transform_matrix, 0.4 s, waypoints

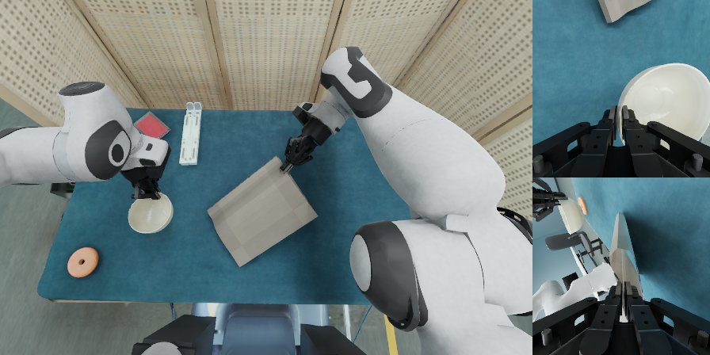R 557 -55 166, -69 59 -43, 6 -54 -84, 3. L 460 318 141, -28 -2 -96, -96 -6 28, 6. Camera 285 -9 759, 37 2 -93, 7 -100 1
right matrix: 0.725 0.061 -0.686 0.557 0.602 -0.541 0.587 -0.055 -0.336 -0.839 -0.429 0.166; gripper: 0.003
left matrix: 0.060 -0.960 -0.275 0.460 -0.998 -0.057 -0.019 0.318 0.003 0.276 -0.961 0.141; gripper: 0.006

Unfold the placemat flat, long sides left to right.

right matrix: 0.694 -0.044 -0.718 0.552 0.551 -0.610 0.570 -0.063 -0.463 -0.791 -0.399 0.180; gripper: 0.000
left matrix: 0.059 -0.960 -0.275 0.460 -0.998 -0.056 -0.019 0.318 0.003 0.276 -0.961 0.141; gripper: 0.000
